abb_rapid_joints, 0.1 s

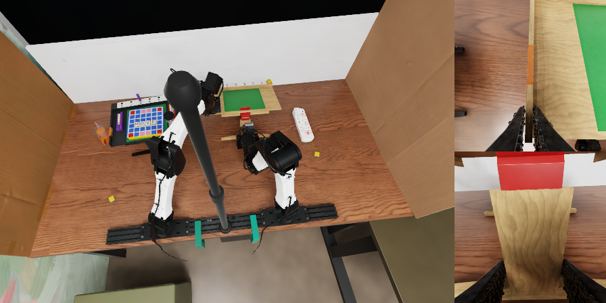R joints 24 110 30 62 24 9, 418 -142 72, 95 -3 -30, -3 -100 1, 50. L joints -31 125 128 -66 -13 -26, 469 20 208, 49 -1 -87, -2 -100 0, 6. Camera -194 -10 1011, 48 -3 -88, -10 -99 -2
T_ROB_R: MoveAbsJ [23.6,110.5,29.5,62.1,23.9,8.5], vmax, fine, tool0;
T_ROB_R: g_MoveTo 49.7;
T_ROB_L: MoveAbsJ [-30.6,125.1,128.2,-66.4,-13.1,-26.1], vmax, fine, tool0;
T_ROB_L: g_MoveTo 6.0;

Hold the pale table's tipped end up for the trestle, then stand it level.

T_ROB_R: MoveAbsJ [23.8,110.2,29.5,62.0,24.0,8.5], vmax, fine, tool0;
T_ROB_R: g_MoveTo 37.4;
T_ROB_L: g_MoveTo 0.0;
